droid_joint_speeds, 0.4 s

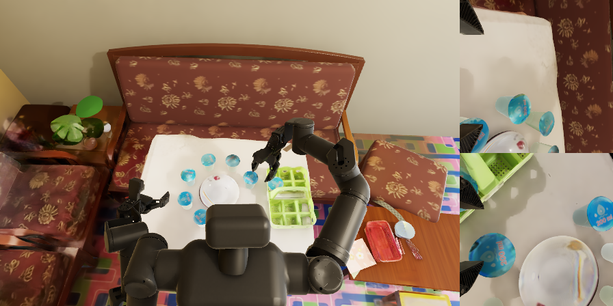R joints 77 -150 -53 -70 -33 -22 67, 481 -109 117, -24 24 -94, 68 73 1, 69. L joints 21 12 28 -153 -6 73 -49, 375 328 150, 78 -23 -58, -26 -96 3, 108. Camera -140 2 1232, 55 2 -84, 4 -100 0

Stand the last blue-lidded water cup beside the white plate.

[0.04, 0.04, 0.03, 0.21, 0.29, -0.58, 0.06, 0.35, 0.00, 0.00, 0.00, 0.00, 0.00, 0.00, 0.00, 0.00]
